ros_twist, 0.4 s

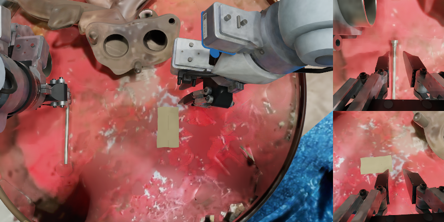R 366 282 62, 0 57 -82, 100 1 1, 23. L 362 482 47, 23 2 -97, 7 -100 -1, 21. Camera 145 201 701, 29 16 -94, 4 -99 -15

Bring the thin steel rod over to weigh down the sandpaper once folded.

right_twist: {linear: {x: -0.001, y: 0.013, z: -0.017}, angular: {x: -0.01, y: 0.01, z: 0.03}}
right_gripper: {position: 0.022}
left_twist: {linear: {x: 0.000, y: 0.000, z: 0.000}, angular: {x: 0.00, y: 0.00, z: 0.00}}
left_gripper: {position: 0.020}
